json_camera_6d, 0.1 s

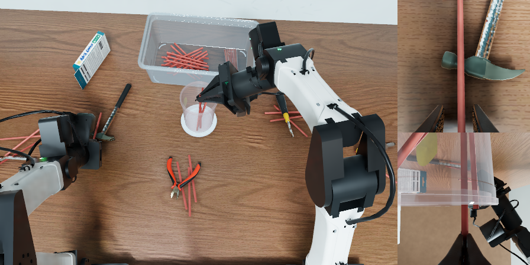R 8 -79 795, -87 25 43, 6 91 -40, 3. L -279 39 891, 3 -15 99, 100 5 -2, 23. Camera 858, 0 -40 -91
{"right": {"position": [0.008, -0.079, 0.795], "rotation": [0.492, 0.321, 0.810, 0.065, 0.914, -0.401], "gripper": 0.003}, "left": {"position": [-0.279, 0.039, 0.891], "rotation": [0.049, -0.987, -0.151, 0.998, 0.053, -0.023], "gripper": 0.023}}

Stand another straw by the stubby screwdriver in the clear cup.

{"right": {"position": [0.009, -0.073, 0.805], "rotation": [0.502, 0.337, 0.796, 0.056, 0.906, -0.419], "gripper": 0.000}, "left": {"position": [-0.278, 0.039, 0.892], "rotation": [0.049, -0.987, -0.151, 0.998, 0.054, -0.028], "gripper": 0.024}}
